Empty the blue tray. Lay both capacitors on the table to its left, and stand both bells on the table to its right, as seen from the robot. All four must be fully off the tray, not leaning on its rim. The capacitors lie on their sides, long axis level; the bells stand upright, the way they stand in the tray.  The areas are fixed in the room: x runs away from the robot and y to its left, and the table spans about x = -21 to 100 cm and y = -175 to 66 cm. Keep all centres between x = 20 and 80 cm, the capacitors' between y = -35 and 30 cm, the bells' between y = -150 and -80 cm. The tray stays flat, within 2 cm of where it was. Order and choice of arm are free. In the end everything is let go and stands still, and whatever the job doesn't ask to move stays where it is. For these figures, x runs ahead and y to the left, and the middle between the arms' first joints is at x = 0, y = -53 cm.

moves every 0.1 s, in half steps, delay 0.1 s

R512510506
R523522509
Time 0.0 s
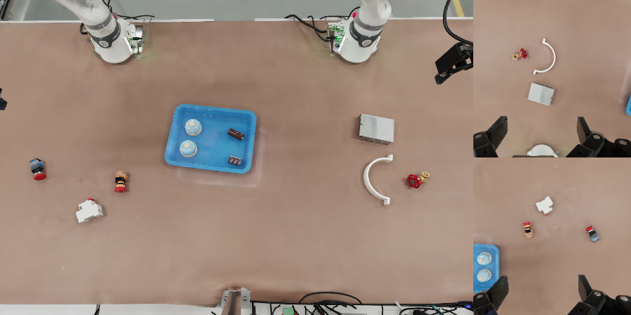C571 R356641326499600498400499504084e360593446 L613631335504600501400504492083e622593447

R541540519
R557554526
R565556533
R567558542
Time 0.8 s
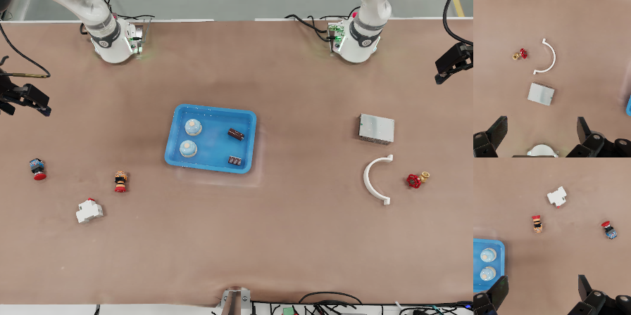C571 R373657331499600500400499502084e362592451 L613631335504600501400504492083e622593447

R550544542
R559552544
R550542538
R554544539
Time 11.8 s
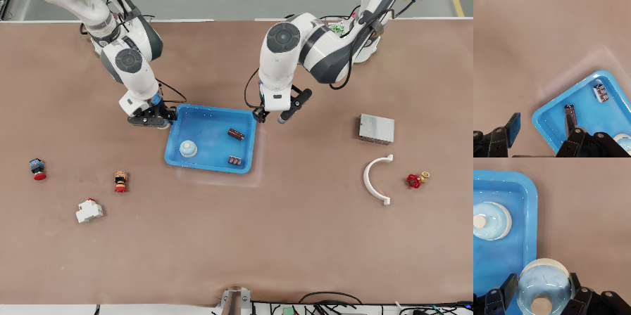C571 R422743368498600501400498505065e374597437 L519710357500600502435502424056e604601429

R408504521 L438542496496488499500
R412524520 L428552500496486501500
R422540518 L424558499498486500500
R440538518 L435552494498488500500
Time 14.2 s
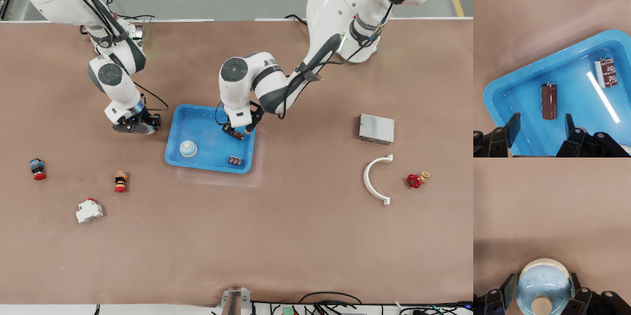C571 R404762371500600500400500504065e372602425 L494742362499600502450502413056e586620413

L493498489
L493498489
L495498487
L495498487
L495500489
L496500491
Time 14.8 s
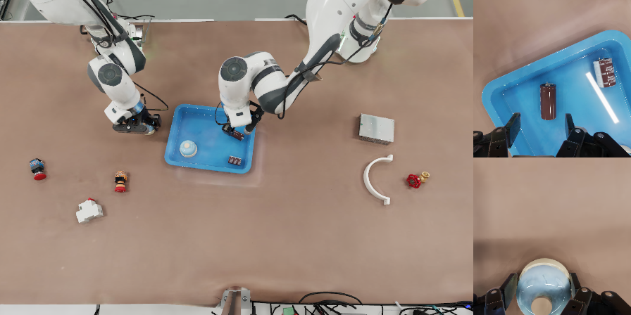C571 R404762370500600500400500504065e372602425 L493742361499600501450501413056e586620413

L496500491
L496500491
L496500491
L494500493
L495500497
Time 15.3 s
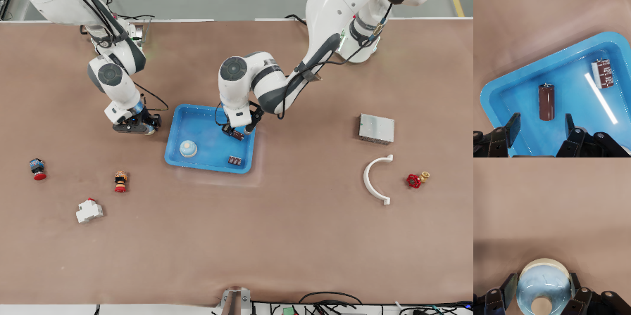C571 R404762370500600500400500504065e372602425 L493742361500600500451500413056e586620413

hold
hold
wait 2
L502520498
L502538498
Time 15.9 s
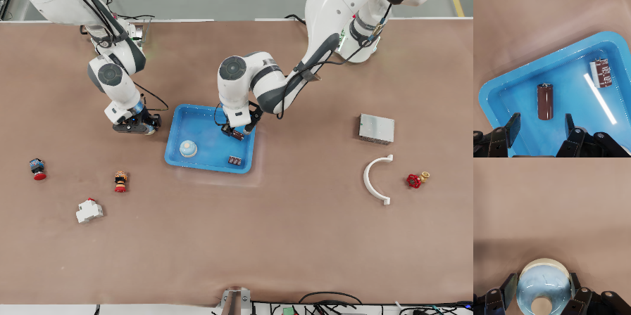C571 R404762370500600500400500504065e372602425 L493742360500600500451499413056e585621412

L500566500500502500500
L500586502
L498588502
L498580502
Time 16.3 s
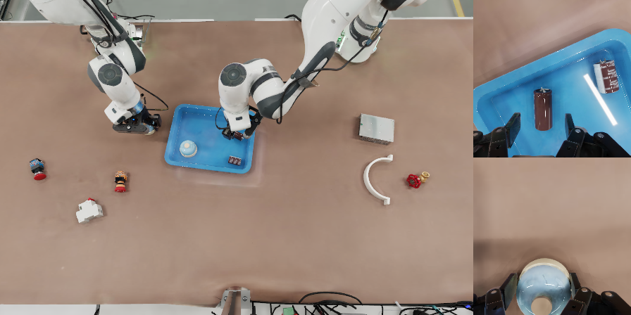C571 R404762370500600500400500504065e372602425 L493752360500600499450499413056e583625410

L498556500
L498536498
L497514497500500500495
L497502497500500500495
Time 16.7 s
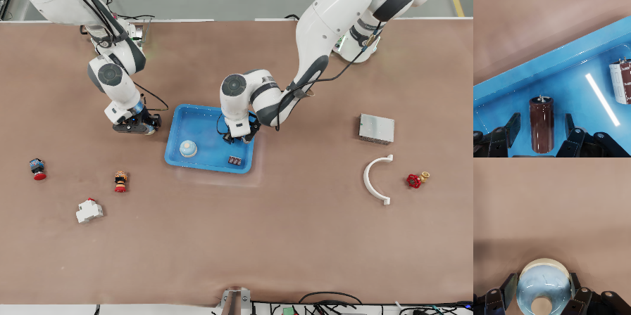C571 R404762370500600500400500504065e372602425 L493761361500600500450500413056e581629408

L499494496500500500491
L500494498500500500495
L502496500500500498491
L502498502500500498494
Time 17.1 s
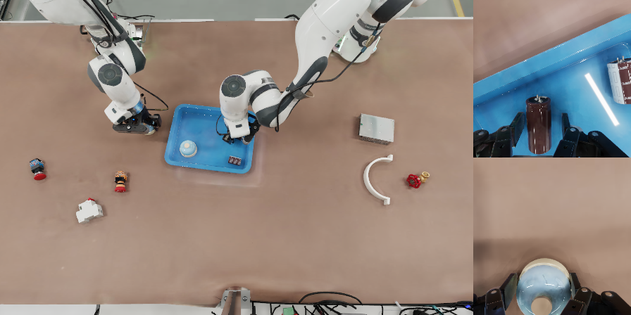C571 R404762370500600500400500504065e372602425 L493761360499600500450499413047e581630408

R500500502500500500514 L502498502500500498488
R500498502500500500505 L504498501500500498493
R500496502500500500513 L504498501500500500460
R500494500500500500508 L504498501500500500465
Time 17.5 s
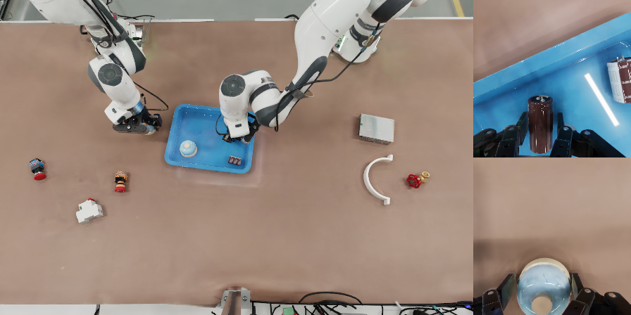C571 R405762370500600500400500504073e372602425 L493761360499600499450499413034e580630408

R500490500500500500510 L504498501500500500465
R500486502500500500505 L504498501500500500471
R498480502500500500505 L504486501500500500471
R499474504 L504476501500500500471
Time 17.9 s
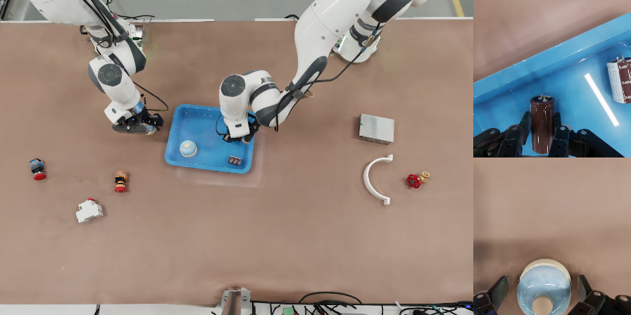C571 R405762370500600500400500505083e372602425 L493761360499600499450499413029e581630408

R499456504 L506446501
R497440503 L511416502
R494416501 L538382506
R492398500498494500500 L566360512
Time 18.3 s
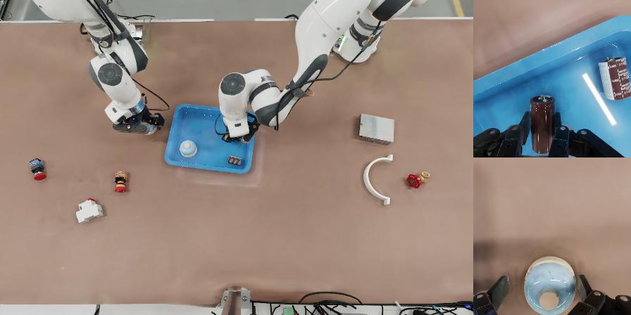C571 R407758370500600501400500507083e372600429 L491755358498600497450497413029e583626409

R495398497498494502500 L599382519505500497490
R501404496497494503500 L621412526507502496490
R506416492497494503500 L631444534507502496490
R503440495 L603470538508502498490
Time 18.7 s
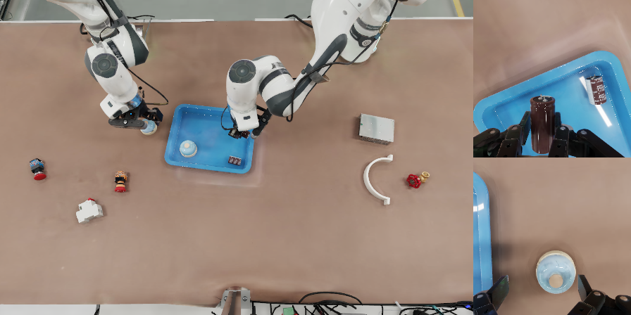C571 R409746369500600501400500506083e371596438 L503741356500600496451497413029e590617414

R510454490 L597482538508504500490
R519460485 L594486534507504503490
R530460479 L604486532507504503490
R525466482 L586484528505502503490
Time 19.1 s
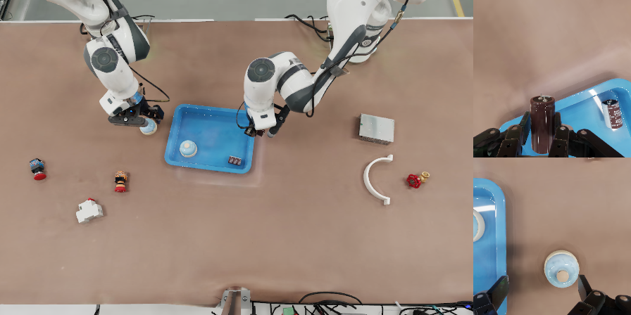C571 R412741366500600500400500505083e371595442 L516741357501600498451499413029e596611417

R532472480 L590480527
R536480479 L593480528
R546486475 L603480530
R538492479 L586480528
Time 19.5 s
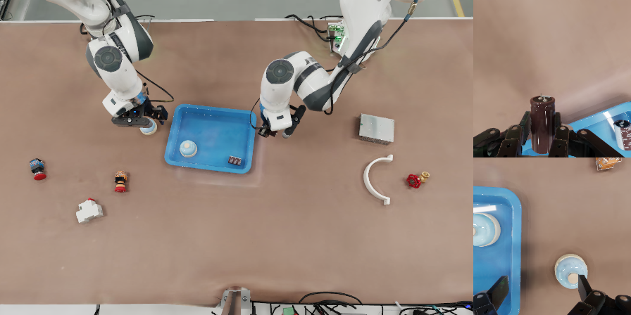C571 R417736364500600500400500504083e371595442 L527742357501600499451499413029e601607419

R541500474 L590488527
R544504469 L590494527
R549506462 L596502527
R558506456 L594524526
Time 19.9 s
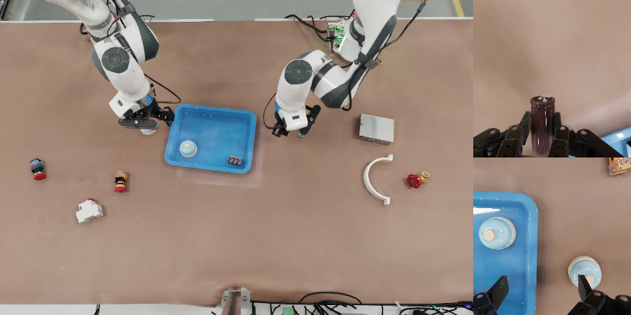C571 R425735361501600500400501505083e373596439 L539743358501600499451500413029e605604422

R563508451 L589540523
R551508456 L568538521
R559510452 L550548520
R558512450 L532552515
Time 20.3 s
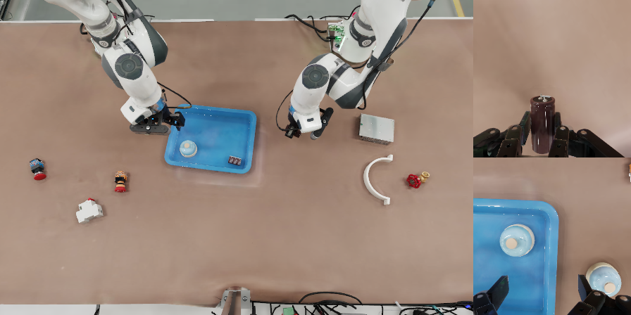C571 R434736356501600501400501505083e376599432 L549750359500600500452500412029e607604421

R547510454 L521546510
R544516457 L512546508
R536518459 L508540506
R530518462 L506534507
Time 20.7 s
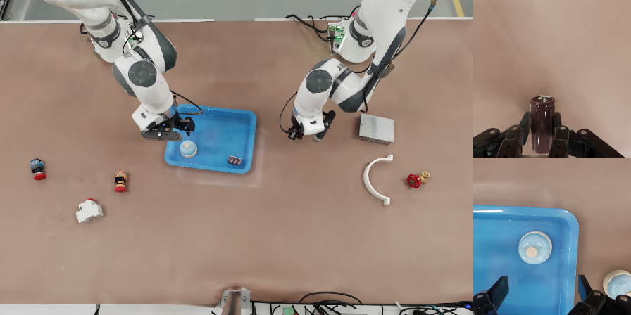C571 R442737352502600501400502505083e378602426 L551756360500600500450500413029e607606418

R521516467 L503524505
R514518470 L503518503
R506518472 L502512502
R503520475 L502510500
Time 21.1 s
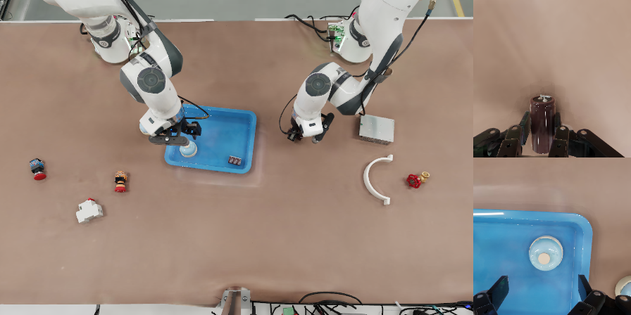C571 R447739350502600502400502505083e380605422 L551760361500600500450500413029e606608416

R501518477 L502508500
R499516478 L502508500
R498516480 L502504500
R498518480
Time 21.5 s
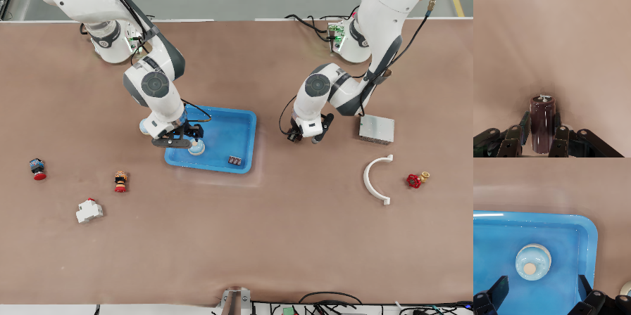C571 R448741349501600502400501505083e382607420 L552761361500600500450500413029e606608416

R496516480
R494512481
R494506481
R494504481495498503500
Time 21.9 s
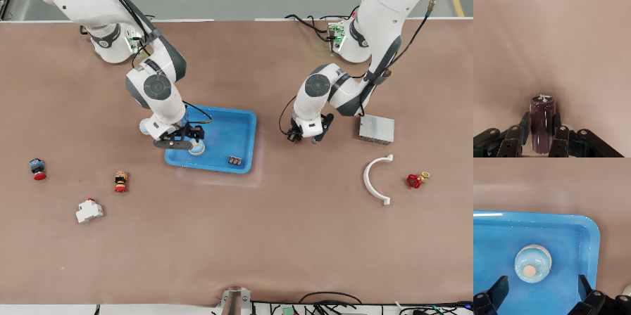C571 R448743349501600503400501505083e382608419 L552761361500600500450500413029e606608416

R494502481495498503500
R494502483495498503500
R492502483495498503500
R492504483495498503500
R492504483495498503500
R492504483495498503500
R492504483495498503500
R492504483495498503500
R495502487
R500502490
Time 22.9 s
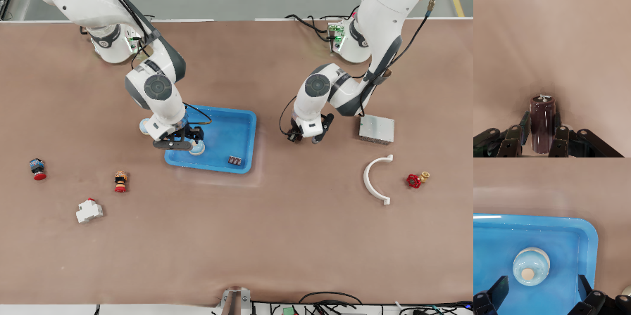C571 R447743347499600501400499504083e382608419 L552761361500600500450500413029e605608416

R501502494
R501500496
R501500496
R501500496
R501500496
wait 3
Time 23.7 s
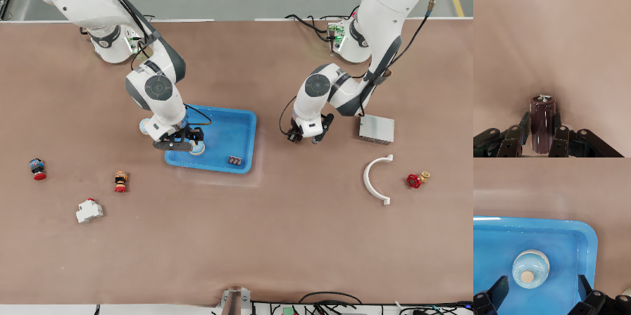C571 R447743347499600501400499504083e382608419 L552761361500600500450500413029e605608416

R515502501
R528506504
R541520507
R552536511
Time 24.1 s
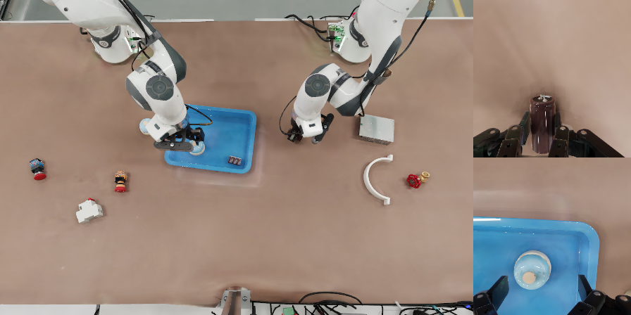C571 R449744347499600500400499504083e383609418 L552761361500600500450500413029e605608416

R541550509
R528560504
R512562499
R503558495
